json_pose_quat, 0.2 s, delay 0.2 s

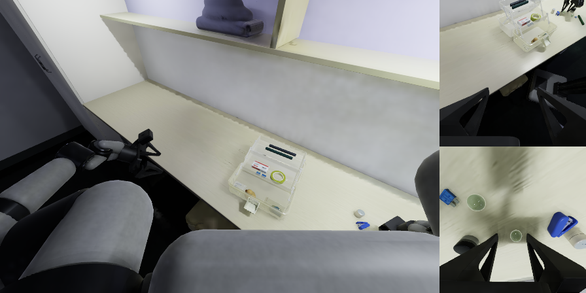R 248 -547 21, 4 -10 -99, 92 39 0, 53. L 462 292 200, 22 -71 -67, -94 -33 4, 90. Base. Camera 62 58 683, 71 1 -71, 1 -100 0
{"right": {"position": [0.248, -0.547, 0.021], "rotation": [0.044, 0.551, 0.833, -0.032], "gripper": 0.053}, "left": {"position": [0.462, 0.292, 0.200], "rotation": [0.249, 0.750, -0.523, 0.319], "gripper": 0.090}, "base": [0.000, 0.000, 0.000]}

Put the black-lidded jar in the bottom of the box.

{"right": {"position": [0.243, -0.552, 0.066], "rotation": [0.074, 0.535, 0.841, -0.036], "gripper": 0.056}, "left": {"rotation": [0.250, 0.750, -0.523, 0.319]}, "base": [0.000, 0.000, 0.001]}
